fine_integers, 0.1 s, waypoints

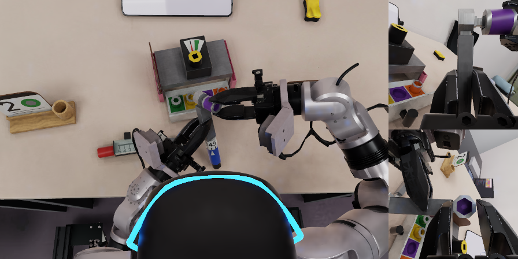R 247 -32 203, 6 95 -30, 46 24 86, 22. L 243 -6 140, 74 -65 16, -63 -60 50, 14. Camera 62 15 671, 30 -1 -95, -4 -100 0
24725,-3154,20310,-6058,-22808,-17011,2214,24333,-643,14045,16031,-1578,15283,1393

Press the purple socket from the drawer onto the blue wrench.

24749,-3089,20289,-5936,-22998,-16927,0,24302,-705,14023,16046,-1503,15246,0
